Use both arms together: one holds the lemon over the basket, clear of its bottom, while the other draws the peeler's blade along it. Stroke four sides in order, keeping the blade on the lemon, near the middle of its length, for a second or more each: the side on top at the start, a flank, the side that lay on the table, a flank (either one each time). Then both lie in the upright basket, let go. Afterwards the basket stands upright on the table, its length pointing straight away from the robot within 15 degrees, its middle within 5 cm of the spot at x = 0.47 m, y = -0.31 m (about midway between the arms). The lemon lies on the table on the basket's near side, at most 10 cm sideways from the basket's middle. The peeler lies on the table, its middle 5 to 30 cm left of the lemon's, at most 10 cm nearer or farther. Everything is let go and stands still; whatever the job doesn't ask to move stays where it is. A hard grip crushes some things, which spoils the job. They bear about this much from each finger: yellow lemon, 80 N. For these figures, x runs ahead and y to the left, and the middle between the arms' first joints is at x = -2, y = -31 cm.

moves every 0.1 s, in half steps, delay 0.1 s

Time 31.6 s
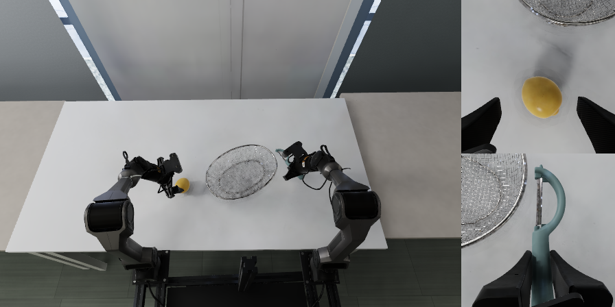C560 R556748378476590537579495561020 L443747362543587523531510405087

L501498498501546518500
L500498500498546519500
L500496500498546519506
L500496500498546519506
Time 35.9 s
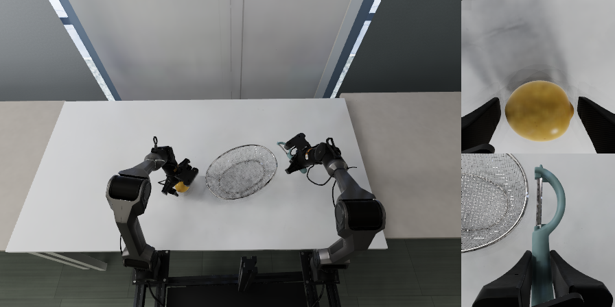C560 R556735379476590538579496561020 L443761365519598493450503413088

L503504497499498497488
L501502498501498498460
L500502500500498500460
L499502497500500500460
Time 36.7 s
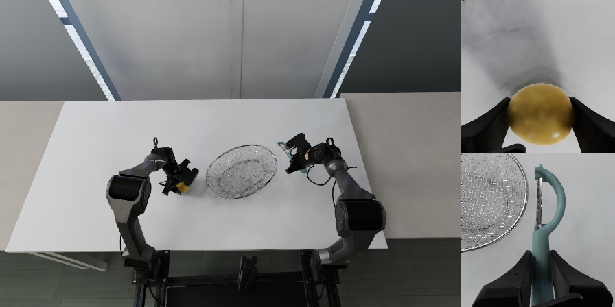C560 R556735379476590537579495561020 L444761364520598494451504413063

R494496504503496497490 L498490499
R491490507506490496490 L498482499
R476478516511478494490 L503462499499498497490
R464468524515468491490 L506442502498494495490
R454460526518460488490 L520424509497484488490
R450460524518456488490 L535416515495474481490
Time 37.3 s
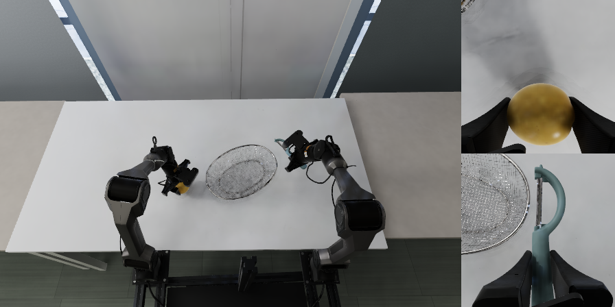C560 R554731382475588541572488568020 L444758363521597490452501413063

R455468520517456486490 L552420516493466475490
R460476517515458485490 L561428515490462472490
R463484515512458483490 L567436516490458472490
R466488514512458481490 L569440517488458473490
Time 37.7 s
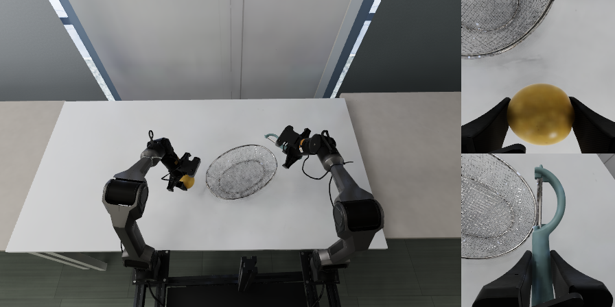C560 R547724385472585544553475581020 L452749363535593489468500405063

R468492513511458479490 L570442519487458475490
R470492513511458479490 L573444518484460476490
R472492514512456477490 L575448517482460475490
R472494514512456477490 L578452516480462476490
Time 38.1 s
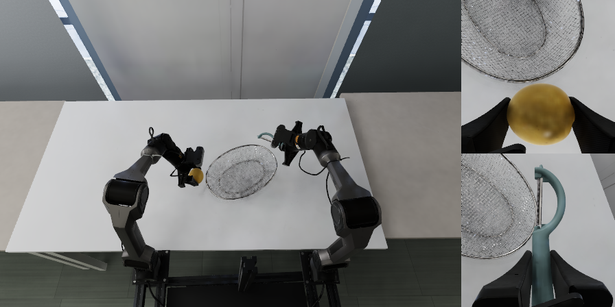C560 R543721387471585545531464588020 L463742364548587491492494400063

R471494516512456477490 L578454516477462477490
R471492518512456477490 L578456516475464476490
R467492521512454477490 L577456518474464475490
R466490522515454476490 L575456517474464475490
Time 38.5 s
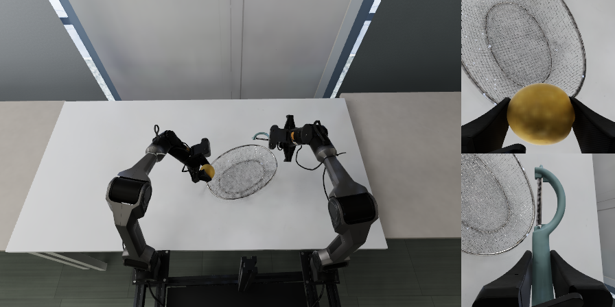C560 R540718391470584545505454589020 L475737366560580492512481403063

R462488527514454478490 L577458523474466475490
R458486532514456478490 L578458525474466475490
R455490528512460483490 L578464532475470476490
R456496522508468486490 L572468535477472477490
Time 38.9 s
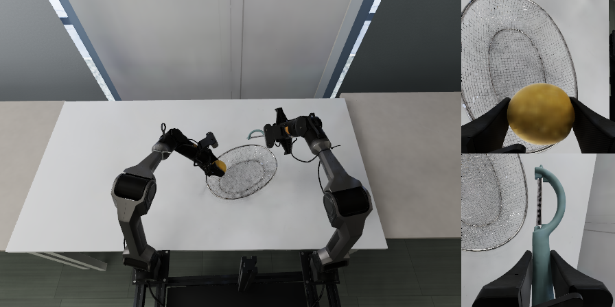C560 R535714396469583546478447582020 L487733368570571492528463411063

R461502516505476489490 L561472535485476480490
R465510505501484494490 L551476533487480484490
R471516496500490496490 L543476532491484485490
R475520492499492497490 L536478528494486489490
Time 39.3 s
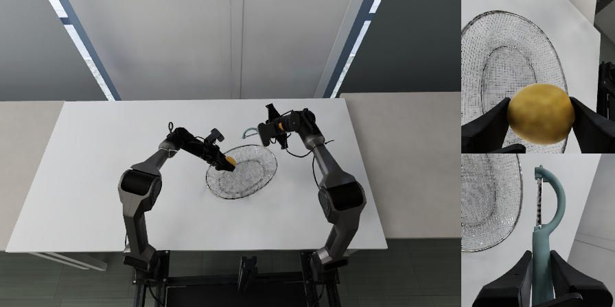C560 R530712398468583545466445576020 L496732371577564493535450421063

R478520490499494497490 L531478524496488489490
R482522492 L527478523498490490490
R485518495 L524478519500492491490
R485516495 L523478518499492493490
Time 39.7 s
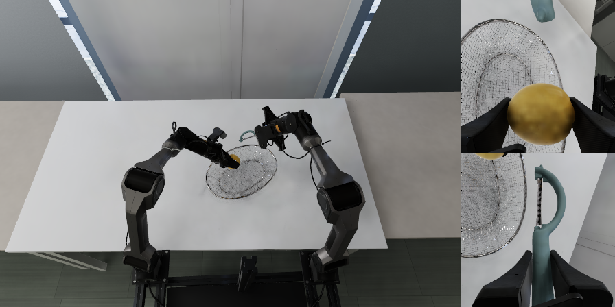C560 R527713397467584544463446576020 L500732373580560495537444426063

R483516493 L524478519499492493490
R483518493 L524478521499492493490
R487512494 L518480519501494494490
R490506498 L513480514502496494490
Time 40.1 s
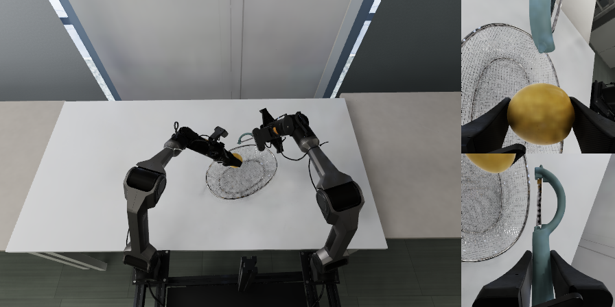C560 R526715396468584543462447576020 L502731374581559495539441429063

R494504499 L512480514504498495490
R494504499 L510478513506498496490
R494504499 L510478511506498496490
R494504499 L510478511506498496490
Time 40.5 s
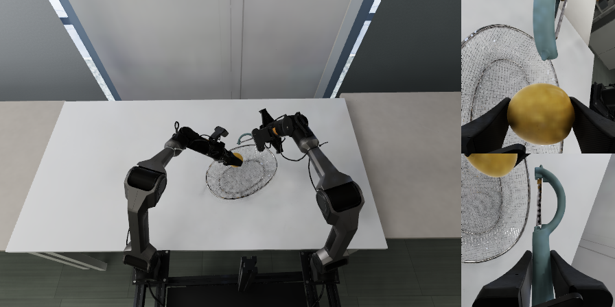C560 R525715395468584543462447576020 L503731375581558496539441429063

R496504500 L507482509505498498490
R497502501 L504486506
L501492503
L500494500
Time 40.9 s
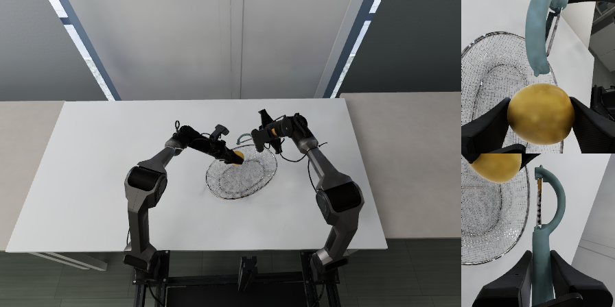C560 R525716395468584544462446575020 L504730376582558497539441429063

L500494500
L500494500
hold
hold
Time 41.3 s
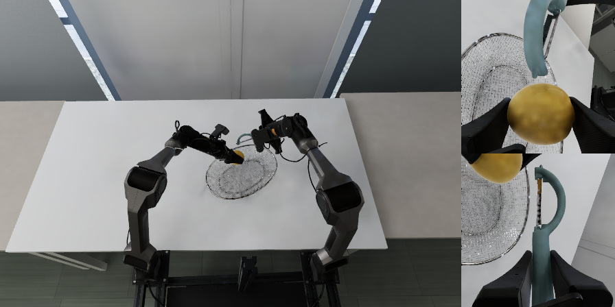C560 R525716395468584544462446575020 L504729376582557498539442429063

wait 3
R474514500
R449526497499498502490
R443530491
R451536483
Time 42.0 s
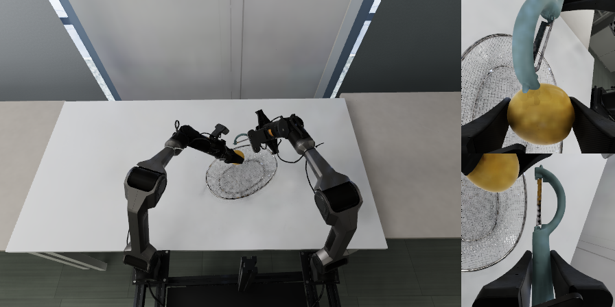C560 R520717395467583545463445575020 L504729376582557498539442428063

R468532479
R480528481
R492524479
R499518478
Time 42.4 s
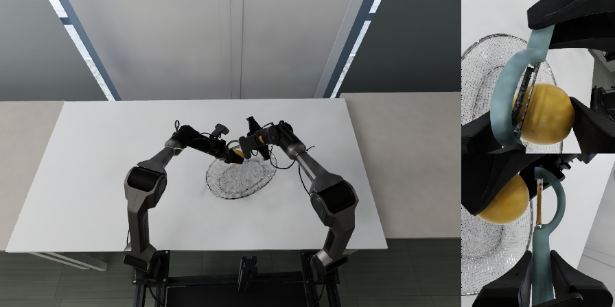C560 R514722391466584543462446575020 L504729376582557498539442428063

R503508482
R505502485
R504502486
R501502487
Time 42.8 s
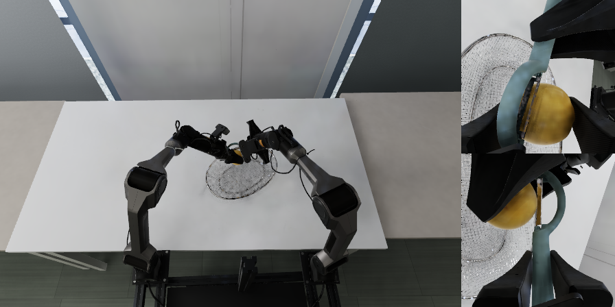C560 R514722389466583544464445575020 L504729376582557497539442428063

R501502487
R501502487
R503502488
R503504488
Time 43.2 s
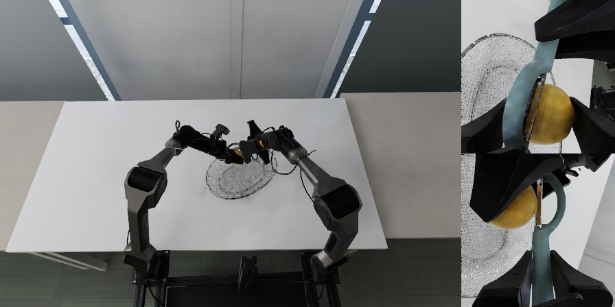C560 R514722388466583545464445575020 L504729376582557497538442428063

R504504486
R502504486
R502504486
R504504486
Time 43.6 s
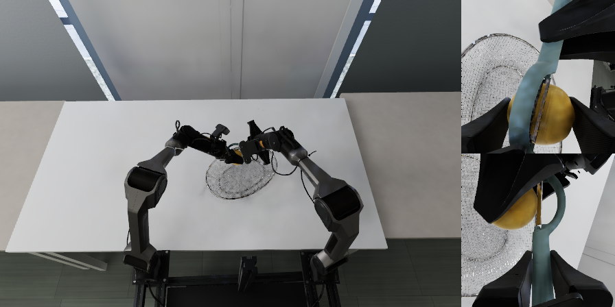C560 R514721388466583545464444575020 L504729376582557497538442428063

R504506486
R505508485
R503508484
R503508484
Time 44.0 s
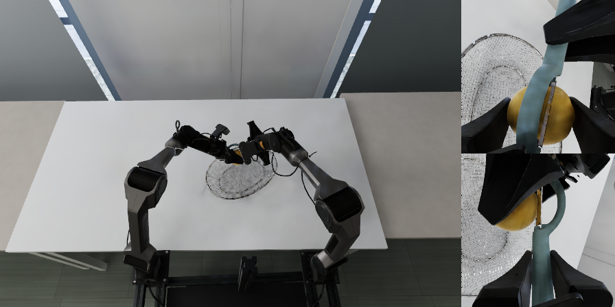C560 R514720387466582545464444575020 L504729376582557497538442428063

R500498489494500499490 L500500500497498497490
R498488495492502503490 L500500500493496495490
R501492503487504516490 L500500500486488492490
R507500509481508529490 L501500498478482486490
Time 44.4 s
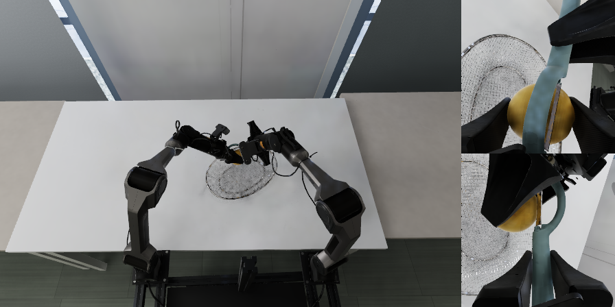C560 R514719386466583545465444575020 L504729376582557498538442428063

R511514516476512535490 L499504497472476484490
R513526516474514539490 L498504499470474483490
R509538508473516538490 L499502502470474483490
R510544502471516537490 L498502504470474483490
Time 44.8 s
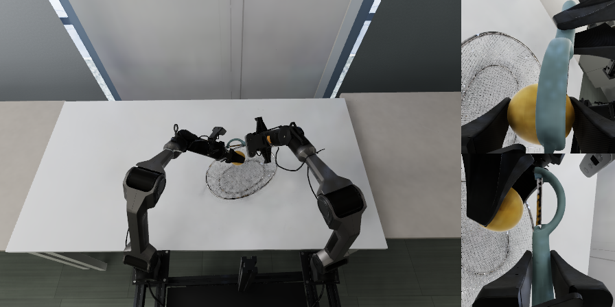C560 R515719389453579540483448584020 L505728375587550500541429442063

R510548498472518536490 L498500504470474483490
R508546497472522536490 L498502504470474485490
R506546492472524534490 L497502503470474485490
R506544492474526530490 L497500501470474483490
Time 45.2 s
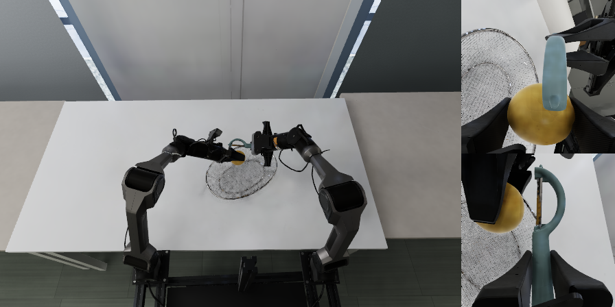C560 R517726388442574534503460592020 L506728376590543505541418460063

R504532495481518520490 L497502501479482489490
R502528494484518517490 L497502501482484490490
R502526490485516515490 L497502501484486491490
R501526487486516513490 L497502501484486491490
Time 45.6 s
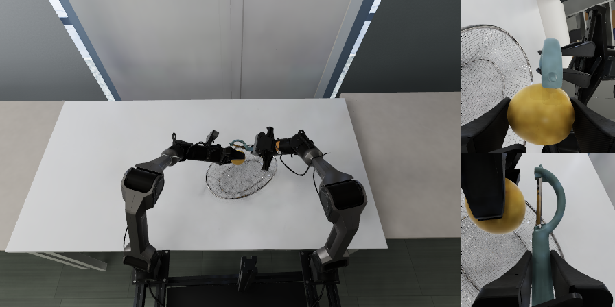C560 R517730387438571534518471594020 L506727376592538510539412473063

R502520490488514512490 L497502501484488491490
R500514489489514510490 L498504499486490492490
R499508487491512511490 L496504498486490492490
R498502484492512509490 L497504497487490494490
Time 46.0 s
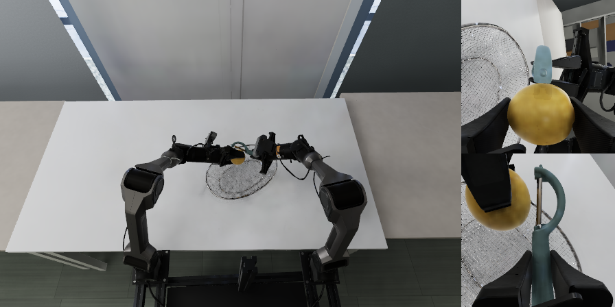C560 R517733385437570534527478594020 L506727377593535514537409481063

R496498485492510509490 L497504497489492495490
R493496491495506507490 L499502497493494497490
R493498495496502505490 L499502497494496498490
R495498496 L500504496
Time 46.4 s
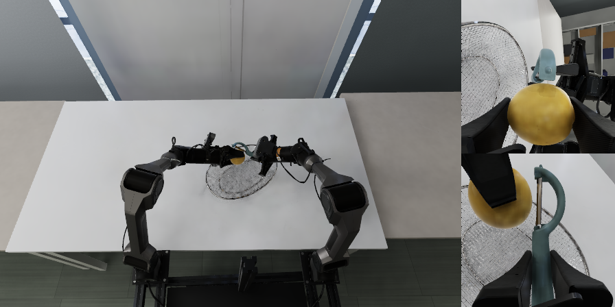C560 R517734383437569536533482593020 L506727377593534516536408487063

R495498496 L500504496
R495498496 L500504496
R495496496 L500504496
R497498497 L500502496
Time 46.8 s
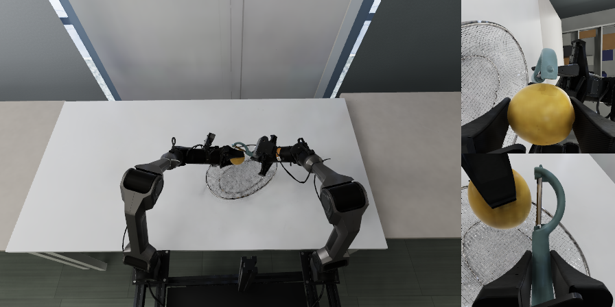C560 R517734383437569536534482592020 L506727377593533517536407488063

R497498497
R497498497
R497498497
R497500497
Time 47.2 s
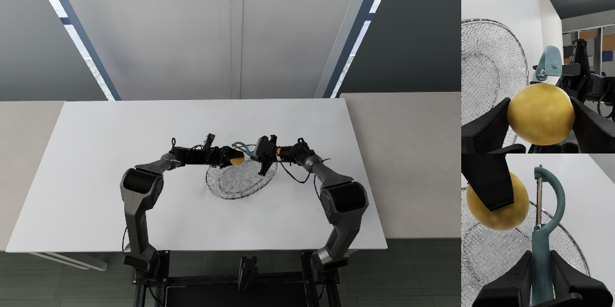C560 R517734383437569536534483592020 L506727377593534517536407489063

hold
hold
hold
R498502488
R497502477497498501490
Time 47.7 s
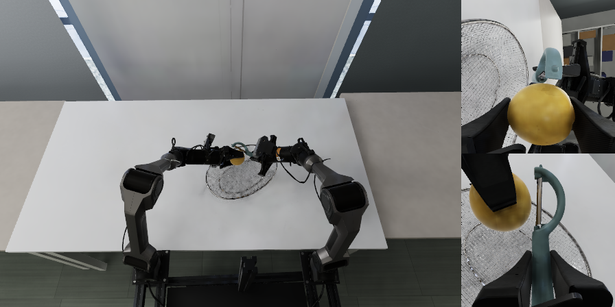C560 R516734383436569535534483593020 L506727377593533517536407489063

R497500477
R496498483
R495496487
R496496489
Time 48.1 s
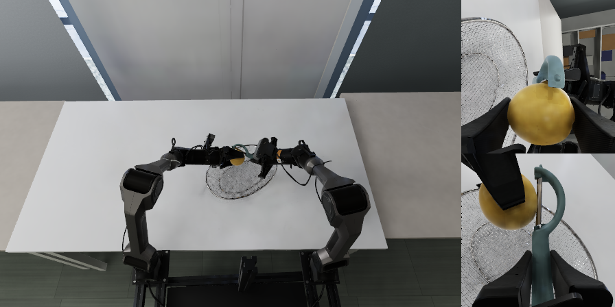C560 R516733381436568535535485593020 L506727376593533516535407489063

R498496490
R498496490
R498498490
R498498490
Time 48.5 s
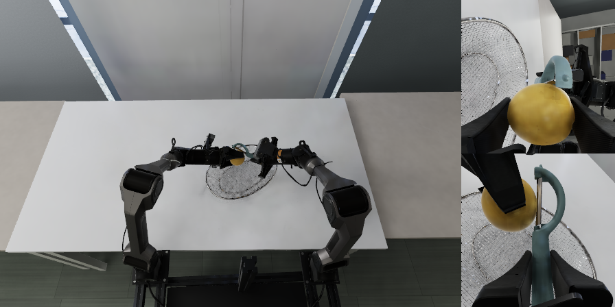C560 R517732380436568536536485592020 L506727376593533516535407489063

R498500488
R497500488
R497500488
R497500488
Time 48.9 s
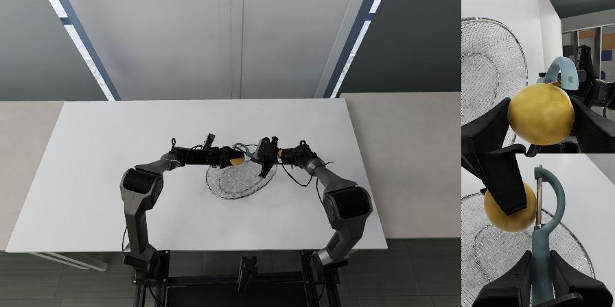C560 R517731380436568536536485592020 L506727376593533516535407489063

R497502488
R497502488
R495502487
R495502487
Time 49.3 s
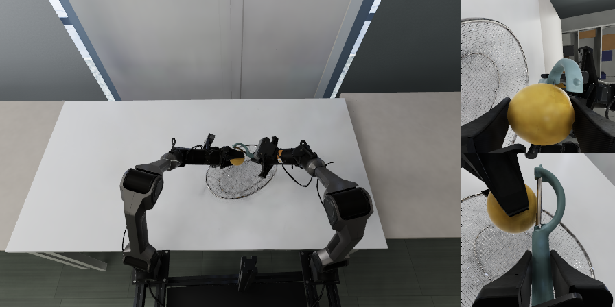C560 R517730379436568536536485592020 L506727376593533517535407489063

R504492495
R515480505502496496490
R524478515
R534480528
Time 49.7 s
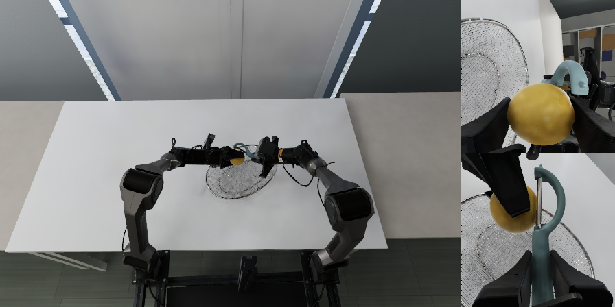C560 R517729379436568535535485593020 L506727376593533517535407489063

R527494527499502502490 L500500500457488493490
R516512522494508504490 L500500500414476487490
R506526516491510507490 L500500500379466483490
R503526514489512510490 L502500496367464480490
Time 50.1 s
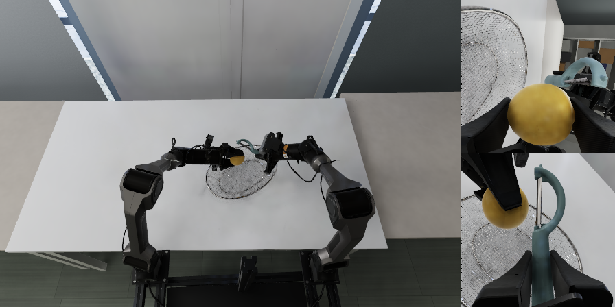C560 R521727382435567535536486592020 L506726377592535516532407516063

R503528512489514510490 L502502494365462481490
R502530510487514510490 L501502494365464481490
R501534507487512510490 L501502494365464481490
R501534507489514510490 L501502494365464479490
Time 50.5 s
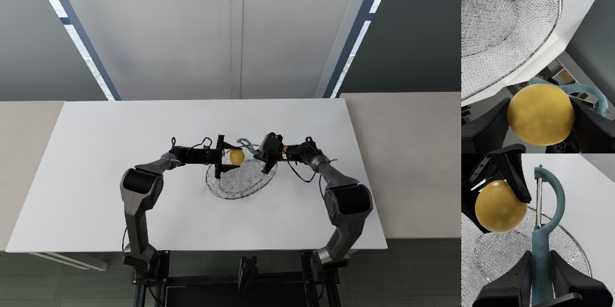C560 R519730383432565535542495591020 L506725380592536513511443581063

R500534504490514509490 L501504492365464479490
R501532503490514509490 L501504492363464480490
R499532502490514509490 L501504494363462480490
R496534498490514509490 L501504494361462479490
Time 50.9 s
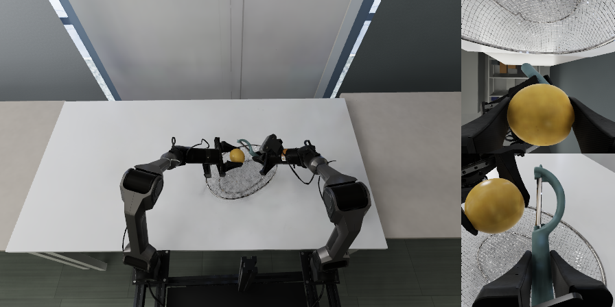C560 R519733382430563535548503588020 L506725382593535509489503599063

R495534496491512507490 L501504494364462478490
R493534495491512507490 L500504496364462478490
R490526493492508503490 L500504496404474485490
R487520494496506500490 L501506494448488490490
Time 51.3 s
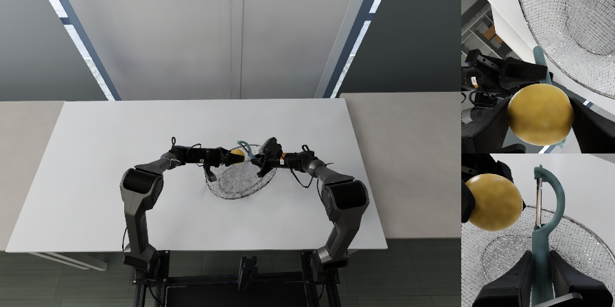C560 R517736381429560536553512584020 L505727383595532507472569566063

R487516494 L500506496478498495490
R490514493 L500506496488500497490
R495512496 L500504496491500496490
R495506496 L500504496493502497490
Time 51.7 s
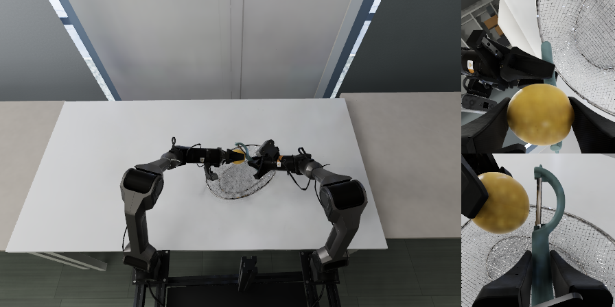C560 R514737379428560537554515583020 L505728383595530507470582549063

R496502494 L500504496
R497500492 L499504497
R500500496
hold
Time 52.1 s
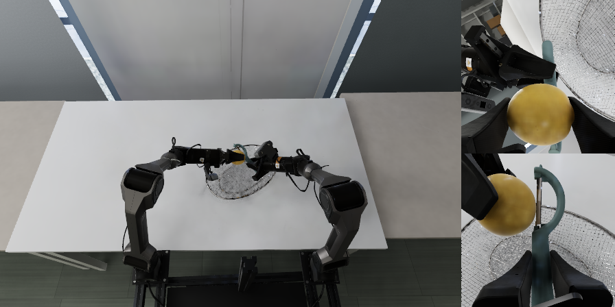C560 R513737378429560536554514583020 L505728382595529506472584547063

R502504501
R502504501
R502504501
R502504501
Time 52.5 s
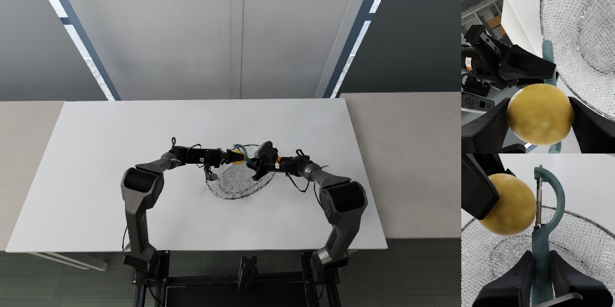C560 R513737378429560537555514583020 L505728382596529506472584547063

hold
hold
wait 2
R499496493
R498492484
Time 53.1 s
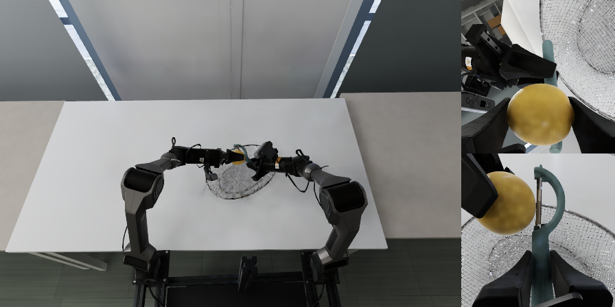C560 R513738378430561537555513582020 L505728382596529506472584547063

R499492482
R496492483
R497494486
R497494488
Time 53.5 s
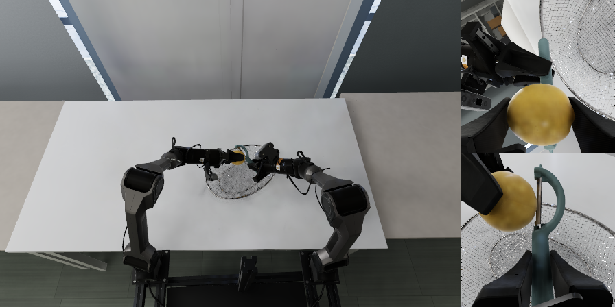C560 R514737376431561539557513581020 L505728382596529505472584547063

R496494489
R496492489
R497492488
R497492488
